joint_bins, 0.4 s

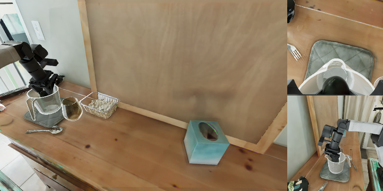R joints 19 115 122 -78 0 0, 383 132 106, 30 11 -95, 32 -95 0, 47. Camera 71 -577 531, 75 35 -56, 45 -89 4

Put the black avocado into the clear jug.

128 126 115 137 129 128 143
